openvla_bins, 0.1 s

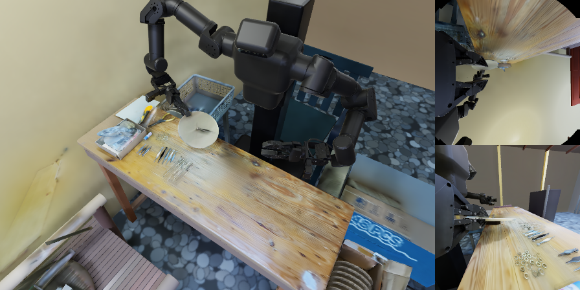R -152 -147 1365, 60 76 -24, -21 44 87, 7. L 202 17 1176, -99 -9 8, 1 -66 -75, 40. Camera 1343, 0 -66 -75

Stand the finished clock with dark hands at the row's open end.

130 118 132 128 116 120 0 128 128 128 128 128 128 94
